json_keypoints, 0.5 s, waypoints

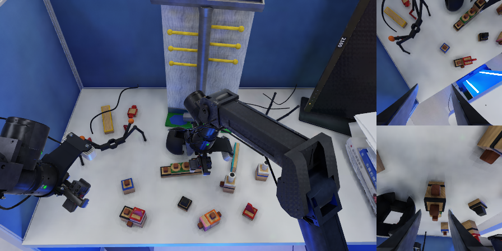R 411 -26 55, 0 27 -96, -99 -12 -3, 49. L 275 237 185, 39 -19 -90, -57 -82 -7, 58. Camera -2 2 703, 65 -3 -76, -3 -100 1
{"right": {"points": [411.6, -58.0, 171.1, 445.7, -21.6, 56.6, 377.1, -29.9, 54.4]}, "left": {"points": [228.4, 260.1, 293.0, 252.8, 205.7, 181.8, 296.9, 269.2, 187.4]}}

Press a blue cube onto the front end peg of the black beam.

{"right": {"points": [360.3, -157.8, 279.7, 407.6, -104.7, 177.0, 354.5, -144.4, 155.6]}, "left": {"points": [331.6, 209.8, 203.3, 309.0, 166.9, 86.9, 381.7, 194.1, 88.6]}}
